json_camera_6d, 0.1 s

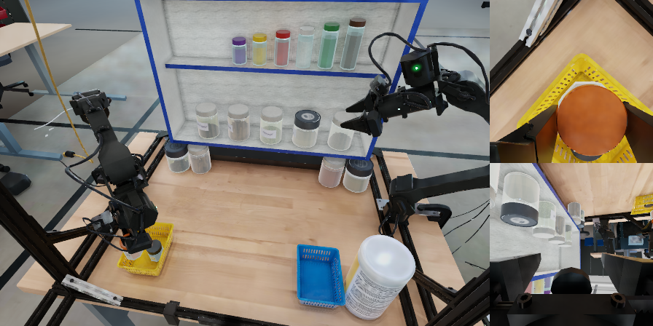R 277 -123 725, -77 15 62, -42 60 -68, 80. L -303 208 710, -23 84 49, -58 -52 63, 44. Camera 740, -2 -75 -66
{"right": {"position": [0.277, -0.123, 0.725], "rotation": [0.473, 0.784, 0.403, -0.423, 0.603, -0.677], "gripper": 0.080}, "left": {"position": [-0.303, 0.208, 0.710], "rotation": [-0.785, 0.143, -0.602, -0.576, -0.525, 0.627], "gripper": 0.044}}

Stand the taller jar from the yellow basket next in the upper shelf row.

{"right": {"position": [0.273, -0.121, 0.728], "rotation": [0.484, 0.782, 0.393, -0.419, 0.602, -0.680], "gripper": 0.080}, "left": {"position": [-0.305, 0.176, 0.683], "rotation": [-0.786, 0.145, -0.601, -0.577, -0.522, 0.628], "gripper": 0.027}}
